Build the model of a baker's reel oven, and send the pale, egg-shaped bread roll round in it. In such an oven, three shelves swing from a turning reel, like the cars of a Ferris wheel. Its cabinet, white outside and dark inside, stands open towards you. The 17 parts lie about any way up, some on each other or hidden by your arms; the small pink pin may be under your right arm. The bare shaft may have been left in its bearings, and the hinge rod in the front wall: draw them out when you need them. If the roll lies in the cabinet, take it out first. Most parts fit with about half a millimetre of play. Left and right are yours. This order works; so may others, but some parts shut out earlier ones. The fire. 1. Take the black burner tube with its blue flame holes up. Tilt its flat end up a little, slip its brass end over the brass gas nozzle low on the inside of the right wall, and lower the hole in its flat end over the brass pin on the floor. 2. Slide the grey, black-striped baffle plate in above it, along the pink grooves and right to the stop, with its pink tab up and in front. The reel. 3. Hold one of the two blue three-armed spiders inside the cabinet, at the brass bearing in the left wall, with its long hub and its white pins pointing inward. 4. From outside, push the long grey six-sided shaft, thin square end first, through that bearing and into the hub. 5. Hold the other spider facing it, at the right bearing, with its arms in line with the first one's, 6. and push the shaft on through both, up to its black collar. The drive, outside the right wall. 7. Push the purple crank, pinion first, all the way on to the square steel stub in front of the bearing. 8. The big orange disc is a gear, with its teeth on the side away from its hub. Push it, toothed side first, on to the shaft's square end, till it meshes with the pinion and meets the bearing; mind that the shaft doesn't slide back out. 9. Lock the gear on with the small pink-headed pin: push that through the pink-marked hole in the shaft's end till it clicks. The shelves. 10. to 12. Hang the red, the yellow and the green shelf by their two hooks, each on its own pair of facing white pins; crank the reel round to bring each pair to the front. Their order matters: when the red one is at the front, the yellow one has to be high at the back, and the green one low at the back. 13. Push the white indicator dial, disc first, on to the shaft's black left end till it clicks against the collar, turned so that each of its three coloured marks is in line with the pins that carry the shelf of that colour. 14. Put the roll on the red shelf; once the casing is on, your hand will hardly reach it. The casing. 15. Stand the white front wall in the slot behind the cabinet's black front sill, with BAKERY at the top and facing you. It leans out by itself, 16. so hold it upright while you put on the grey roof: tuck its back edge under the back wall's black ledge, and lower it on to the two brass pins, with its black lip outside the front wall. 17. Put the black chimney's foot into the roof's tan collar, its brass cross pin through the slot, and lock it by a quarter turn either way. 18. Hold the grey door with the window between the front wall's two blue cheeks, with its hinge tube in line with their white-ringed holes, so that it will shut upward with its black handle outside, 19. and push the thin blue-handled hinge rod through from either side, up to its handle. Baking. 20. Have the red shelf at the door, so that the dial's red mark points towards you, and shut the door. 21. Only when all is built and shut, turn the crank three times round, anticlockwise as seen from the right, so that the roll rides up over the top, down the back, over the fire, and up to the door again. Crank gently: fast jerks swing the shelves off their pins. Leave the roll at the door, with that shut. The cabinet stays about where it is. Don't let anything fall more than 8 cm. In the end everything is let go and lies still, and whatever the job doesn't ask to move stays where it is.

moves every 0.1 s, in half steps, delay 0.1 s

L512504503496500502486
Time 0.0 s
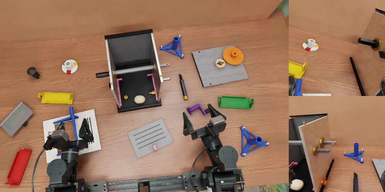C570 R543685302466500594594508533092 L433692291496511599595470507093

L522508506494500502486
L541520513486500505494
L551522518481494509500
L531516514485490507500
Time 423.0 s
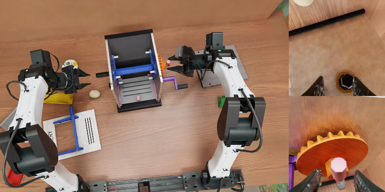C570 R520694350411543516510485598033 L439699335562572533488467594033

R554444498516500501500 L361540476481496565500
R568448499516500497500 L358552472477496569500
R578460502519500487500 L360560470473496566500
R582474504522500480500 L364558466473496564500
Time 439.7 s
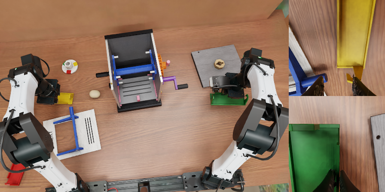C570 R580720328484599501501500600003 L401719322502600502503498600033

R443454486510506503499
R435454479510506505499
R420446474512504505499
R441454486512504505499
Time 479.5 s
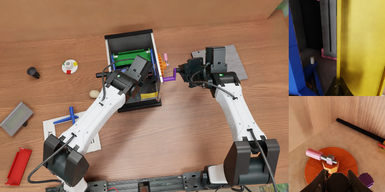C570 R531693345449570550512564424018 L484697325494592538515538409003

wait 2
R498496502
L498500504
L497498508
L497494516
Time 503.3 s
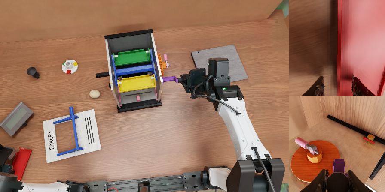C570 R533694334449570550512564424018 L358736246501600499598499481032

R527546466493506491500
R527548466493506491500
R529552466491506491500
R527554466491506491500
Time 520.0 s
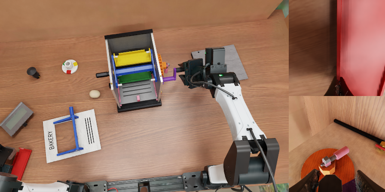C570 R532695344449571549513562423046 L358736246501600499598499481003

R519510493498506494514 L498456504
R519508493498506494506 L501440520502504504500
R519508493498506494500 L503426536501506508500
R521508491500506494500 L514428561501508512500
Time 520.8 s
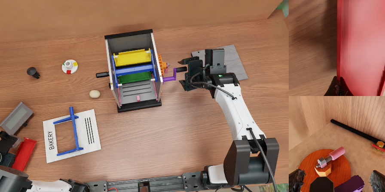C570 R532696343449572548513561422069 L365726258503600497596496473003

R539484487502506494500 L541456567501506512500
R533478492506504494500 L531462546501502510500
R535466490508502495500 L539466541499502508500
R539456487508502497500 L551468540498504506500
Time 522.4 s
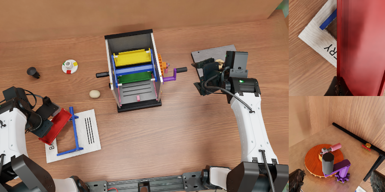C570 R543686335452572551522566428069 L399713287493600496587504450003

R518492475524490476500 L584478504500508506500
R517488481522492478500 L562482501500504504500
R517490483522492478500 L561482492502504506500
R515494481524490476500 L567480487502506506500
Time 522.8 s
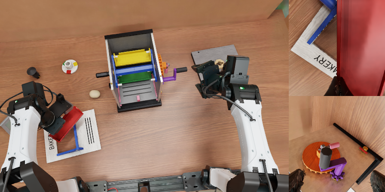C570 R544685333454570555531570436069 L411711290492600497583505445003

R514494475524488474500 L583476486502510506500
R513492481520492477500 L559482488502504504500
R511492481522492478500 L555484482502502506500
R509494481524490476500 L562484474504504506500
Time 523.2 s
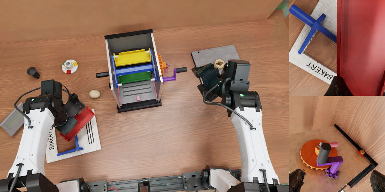C570 R544684331456568559541573445069 L423708290490599498579507439003

R508494475524488474500 L578478472506510506500
R509494481520490477500 L554482476504504506500
R511494481520490475500 L550486470504504506500
R509496481522490476500 L555486462504506506500
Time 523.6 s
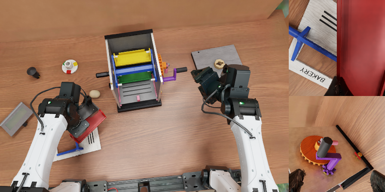C570 R544682328458566562550574455069 L434706288488599501574510433003

R510494477526488472500 L569480455506510506500
R509494481522492478500 L547484465506504504500
R509494481522490476500 L546486471508506505500
R510496479524488474500 L554486472508512507500
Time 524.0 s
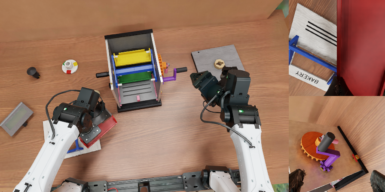C570 R544681326459563566559573467069 L445703284486599504568512428003

R510496477524488474500 L556486472508514507500
R508494475528486470500 L557486492512518505500
R508494473530484468500 L559482514516522503500
R508496476526488472500 L549482520514518503500
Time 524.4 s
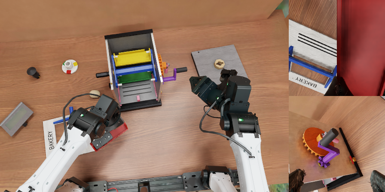C570 R544680323460559570569570481069 L456702280485599508558515420003

R508496478524488472500 L553482540516520501500
R508498478526488472500 L558484552518524501500
R510498479526488472500 L560484555518528501500
R508498476526486472500 L564486551516532503500
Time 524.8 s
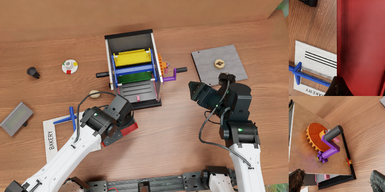C570 R543679320460554574577563495069 L465701285487598516549520415003

R508496476526486470500 L568486551516534503500
R510498477526488472500 L571486549516536503500
R508496476528486470500 L568486551516534503500
R508496475530484468500 L570486553516536503500
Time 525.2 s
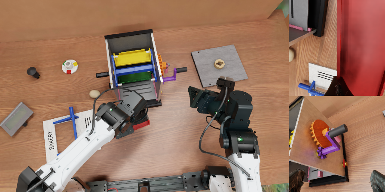C570 R543677316460550577584553510069 L476701292490597523535526410003

R508498478526486474500 L555486546514528503500
R506496476528484472500 L541488547512524505500
R506498472530482470500 L532486556512520503500
R504496468535478466500 L519486570510516503500
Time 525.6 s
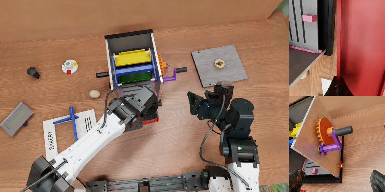C570 R543676313458544579588540524069 L485702300493595529523530407003

R504494466537476465500 L503486574508512503500
R502494468539476463500 L488486577506506502500
R500496468537476463500 L487486575506506500500
R500500476526482472500 L494488554504506500500
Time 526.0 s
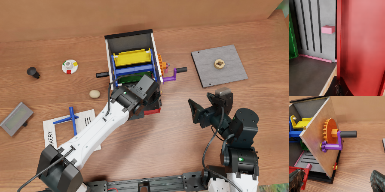C570 R543673308455536582589520540069 L486701310493595531519532407003

R499500480524484476500 L497488544504506500500
R501506482520486479500 L497486542502506498500
R501506482517488481500 L495486540
R501506486515492485500 L493486536
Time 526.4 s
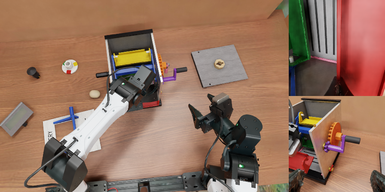C570 R542671305452531582587504550069 L485701317493594533518533407003

R501508488511494489500 L496488526
R505510490509498491500 L496488522
R507508492507500492500 L497490518
R506510494504500494500 L497488518
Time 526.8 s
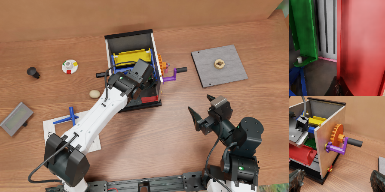C570 R542671303449529581584496554069 L484700321493594533517534407003

R508512497 L497488518
R506512496 L497488516
R506512496 L497490514
R506512498 L497490512
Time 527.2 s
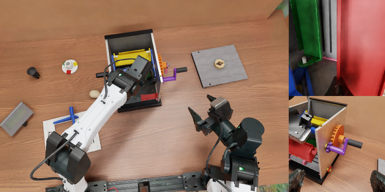C570 R542670303449528581583494555069 L484699323493594533517534407003

R506512498 L497490510
R508512499 L498492506
R508512499 L498492504
R508512499 L500494504
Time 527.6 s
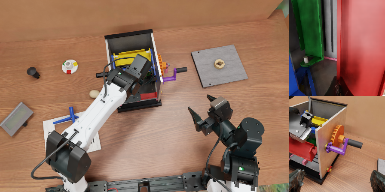C570 R542670303449528581583494555069 L483699324493594533517534407003

R508512499 L500494504
R508512499 L498494504
R508512499 L500494504
R508512499 L500494504
R506510498 L500494504
R504506498 L500492504
R504504500 L500494504
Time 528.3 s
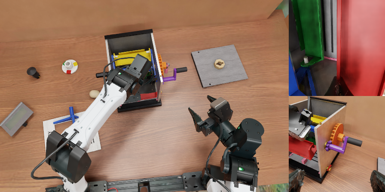C570 R542672303449529581584494554069 L483699324493594533517533407003

L500494504
L498496504
L498496504
L498496504
L500496502
L500496502
L500496502
L500496502
L500496502
L500496502
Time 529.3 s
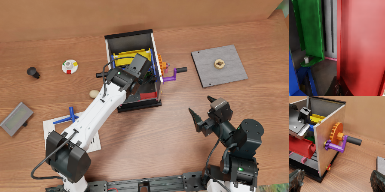C570 R542672303450529582584494554069 L483699324494594533516533407003

hold
hold
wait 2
L498498506502498502500
L497498510
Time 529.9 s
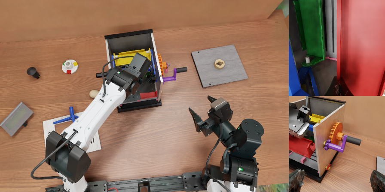C570 R543672303450529582584494554069 L483698325494594533516533407003

L497494518
L492492524
L492490527
L492490527
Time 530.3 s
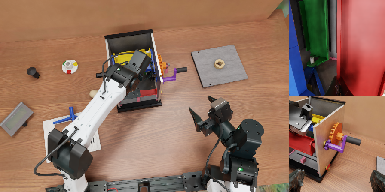C570 R543672303450529582584494554069 L483697327493594533517534407003

L494490526504500500500
L496490526
L496490522
L496492522
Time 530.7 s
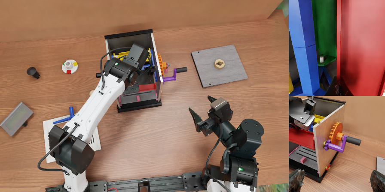C570 R543672303450529582584494554069 L482695332493594534518535408003

L497498516
L499500514
L499506510
L499508508
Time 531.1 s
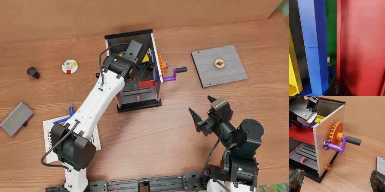C570 R543672303450529582584494554069 L481694335493594534517535408003

L499512508
L499514508
L499516508
L497520508
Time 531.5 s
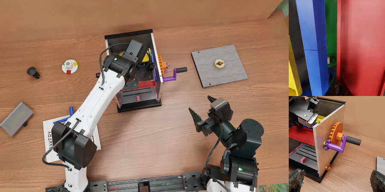C570 R543672303450529582584494554069 L482695335494594534517534408003

L496522506
L496524506
L496522504
L496520504
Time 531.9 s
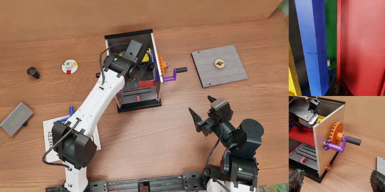C570 R543672303450529582584494554069 L482696336495594534517534408003

L496518504
L496518504
L496518504
L496518504
L496518504
L496514502
L496510500
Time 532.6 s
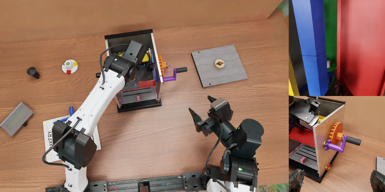C570 R543672303450529582584494554069 L482697336495594534517535408003

L496506500
L496504500
L496504500
L496504500
L496504500
L496504500
L496504500
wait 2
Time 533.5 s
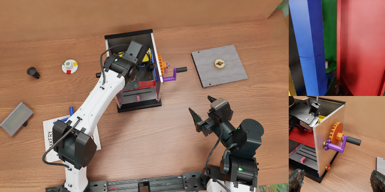C570 R543672303450529582584494554069 L482698336495594534517534408003

hold
hold
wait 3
L498498500500500502514
L498498500500500502513
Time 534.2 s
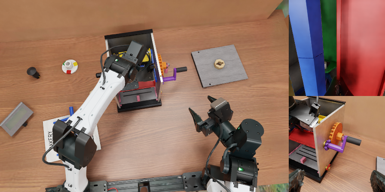C570 R543672303450529582584494554069 L482698336494594534517534408006

L498498498500500500508
L502500494
L503500492
L503500490
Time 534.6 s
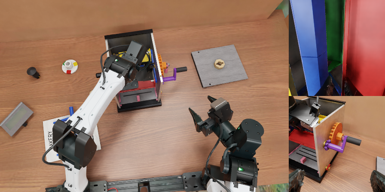C570 R543672303450529582584494554069 L481699337493593535517536408016

L503496488
L503494486
L505488484
L507482482
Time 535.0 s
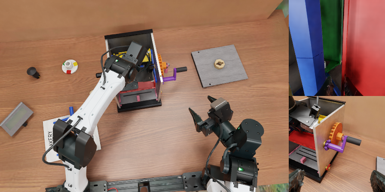C570 R543672303450529582584494554069 L481700336493594534517535408016

L508470478
L508460473
L508444467
L512426467504500494500
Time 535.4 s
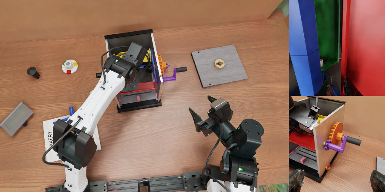C570 R543672303450529582584494554069 L480700335491594532516533407016

L519404465509502493500
L525386466513502489500
L529384464515504487500
L527392460517504487500
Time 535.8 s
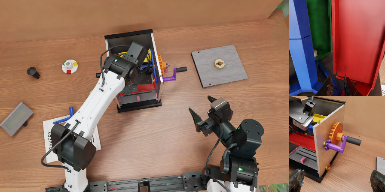C570 R543672303450529582584494554069 L479694330489595530516531406016

L527400456519502487500
L527406454521498487500
L522408447523490486500
L514414445523484484500
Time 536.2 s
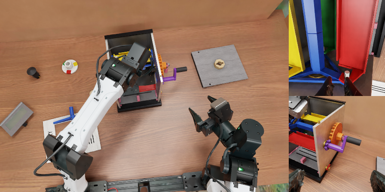C570 R543672303450529582584494554069 L483683326493592538518539409016

L500426440525474482540
L488434441526468478540
L471450432524462476524
L459462429522458472507
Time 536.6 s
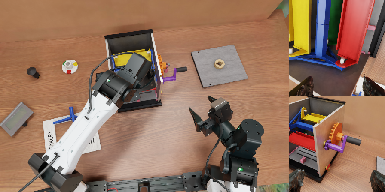C570 R543672303450529582584494554069 L482675319493587549531548418057

L447476428518458471500
L443486432516458469500
L436500441514458471500
L432510449512458473500
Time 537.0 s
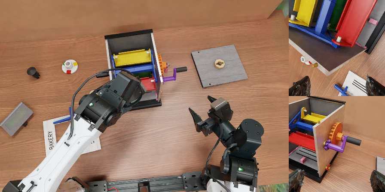C570 R543672303450529582584494554069 L473674310493583556553550432061

L444508464510466479500
L444514470507468480500
L438520473507468480500
L436524471505470482500
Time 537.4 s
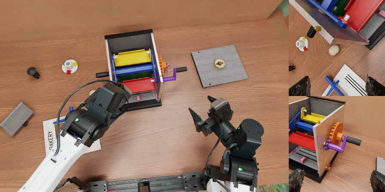C570 R543672303450529582584494554069 L463678305490581558570548446061

L440526468507472482500
L442530466507472480500
L444530464505472480500
L448534464507472480500
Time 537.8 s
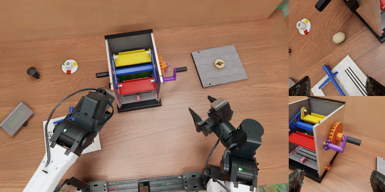C570 R543672303450529582584494554069 L451684302484579559581545462061

L452540464508472478500
L458540465505476480500
L463536485508474476500
L466534506512470475500
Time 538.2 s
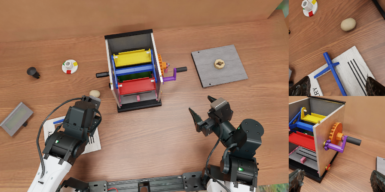C570 R543672303450529582584494554069 L441691298479577559589541479061

L472528532512470475500
L482522551512474475500
L492518552508480478500
L496518554505484480500
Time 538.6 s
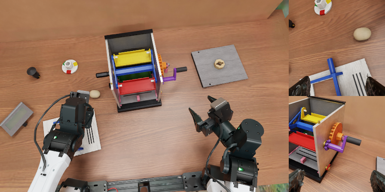C570 R543672303450529582584494554069 L434695306475574562594533499061

L497508566509484481500
L494500578513482481500
L502486560511488483500
L499482562515488483500
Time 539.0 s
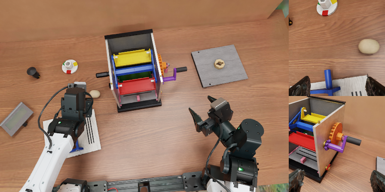C570 R543672303450529582584494554069 L431701316472574561595528510061

L495484574517488483500
L488494587517484481500
L496492562513490485500
L494494560513490485500
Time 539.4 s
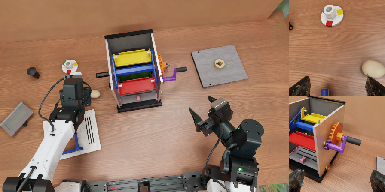C570 R543672303450529582584494554069 L427704326469572562595522521061

L489494569517490483500
L482502585519486483500
L492500560513492485500
L492504558513492485500
